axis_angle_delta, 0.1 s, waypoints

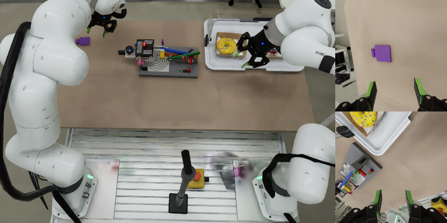R 405 -243 200, 6 42 -91, -72 -61 -33, 48. L 628 375 87, -5 45 -89, 10 -89 -45, 70. Camera -208 25 1051, 42 1 -91, 2 -100 0

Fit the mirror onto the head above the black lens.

right position: 0.0 0.0 0.0; rotation: -0.98 -0.17 0.10 0.3; gripper: 4.8
left position: 0.5 0.5 -0.3; rotation: 0.32 -0.43 0.84 5.5; gripper: 7.1
